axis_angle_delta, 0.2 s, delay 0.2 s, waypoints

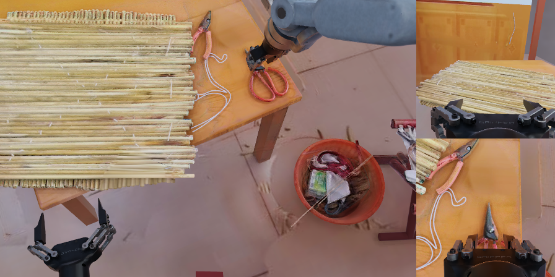R 617 -292 479, 26 3 -97, 6 -100 -1, 46. L 422 201 583, 95 -16 -26, -15 -99 3, 104. Camera 124 53 1385, 37 -16 -92, -39 -92 0

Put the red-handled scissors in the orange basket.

right position: 0.4 -0.4 -0.7; rotation: -1.00 0.06 0.06 0.4; gripper: 4.5
